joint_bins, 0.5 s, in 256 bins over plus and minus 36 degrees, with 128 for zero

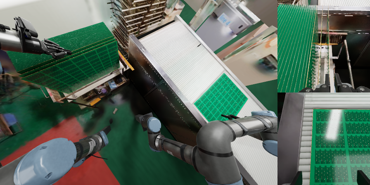R joints -192 -108 -72 -105 116 -125, -133 -849 78, 48 13 -87, 32 -95 3, 88. L joints -77 -101 -73 -94 45 83, 636 123 208, 19 -69 -70, -95 -31 4, 12. Camera 182 -100 674, 18 -23 -96, -32 -93 16

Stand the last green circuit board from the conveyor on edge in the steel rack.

142 146 100 166 97 151 254 128 128 128 128 128 128 34
